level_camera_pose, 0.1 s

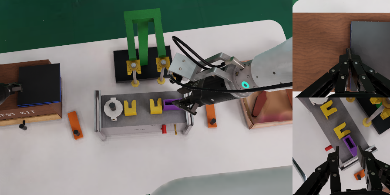R 88 711 259, -39 91 18, 42 0 91, 33. L -407 812 335, -7 86 51, 99 0 13, 0. Camera 980, 0 94 34, 100 0 0
R522678315461591518542500591033 L398703334493586551599500513000

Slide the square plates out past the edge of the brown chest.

R522678315462591518542500591034 L401703335493586551599501512000
